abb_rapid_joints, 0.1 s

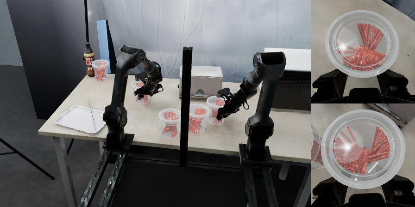R joints 10 89 -25 69 21 -101, 251 -184 56, 33 36 -87, 74 -67 0, 64. L joints -27 111 -56 52 39 -106, 383 243 58, 44 36 -82, 64 -77 1, 64. Camera -966 -34 836, 85 14 -52, 16 -99 0
T_ROB_R: MoveAbsJ [10.4,89.2,-25.5,69.4,21.1,-100.9], vmax, fine, tool0;
T_ROB_R: g_MoveTo 64.4;
T_ROB_L: MoveAbsJ [-26.8,110.9,-56.4,51.9,38.8,-105.9], vmax, fine, tool0;
T_ROB_L: g_MoveTo 64.2;

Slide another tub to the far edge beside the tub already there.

T_ROB_R: MoveAbsJ [12.1,96.4,-34.4,66.6,25.8,-103.6], vmax, fine, tool0;
T_ROB_R: g_MoveTo 64.0;
T_ROB_L: MoveAbsJ [-23.3,116.7,-62.1,58.7,41.3,-107.0], vmax, fine, tool0;
T_ROB_L: g_MoveTo 64.4;
